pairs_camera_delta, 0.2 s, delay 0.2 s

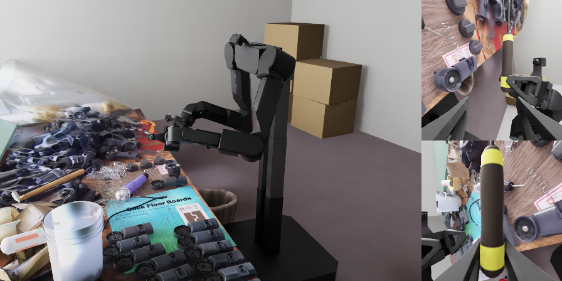R -180 -15 1831, -50 75 -43, 16 57 81, 27. L -184 3 1715, -23 14 96, 2 -99 15, 58. Base. Camera 796, 0 -94 -34

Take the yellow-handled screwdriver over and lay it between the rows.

R: position x=+22 y=+12 z=-45 rotation rx=-5.1 ry=-6.1 rz=+1.0 grip=-27 | L: position x=-5 y=+1 z=+17 rotation rx=+0.4 ry=+0.6 rz=+0.4 grip=-1 | base forward=+0 left=+0 turn_left=+0.0
